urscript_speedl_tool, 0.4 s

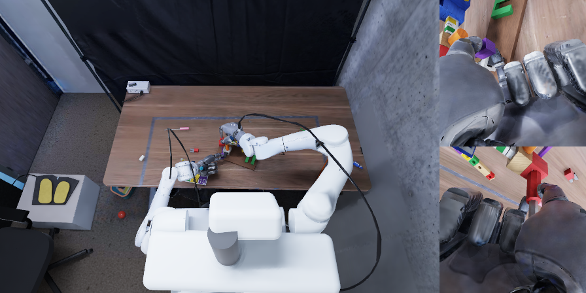R -18 1157 683, -28 96 5, 1 5 -100, 17, tips -49 -152 237, -46 -177 237, -25 -147 137, -3 -149 133, 15 -155 126. L -15 1231 612, 95 6 29, -5 100 -4, 15, tips -68 154 224, -69 179 226, -35 153 129, -16 156 127, 5 164 120. Camera 1321, -2 88 48, 100 2 0

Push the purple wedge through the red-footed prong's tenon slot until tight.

speedl(in_tool([0.000, 0.000, 0.000, 0.00, 0.00, 0.00]), a=5) # right
rq_move(255) # right
set_thumb([0.000, 0.000, 0.000]) # right
set_index([0.000, 0.000, 0.000]) # right
set_middle([0.000, 0.000, 0.000]) # right
set_ring([0.000, 0.000, 0.000]) # right
set_little([0.000, 0.000, 0.000]) # right
speedl(in_tool([-0.018, -0.002, 0.004, 0.00, 0.00, 0.00]), a=5) # left
rq_move(255) # left
set_thumb([0.000, 0.000, 0.000]) # left
set_index([0.000, 0.000, 0.000]) # left
set_middle([0.000, 0.000, 0.000]) # left
set_ring([0.000, 0.000, 0.000]) # left
set_little([0.000, 0.000, 0.000]) # left
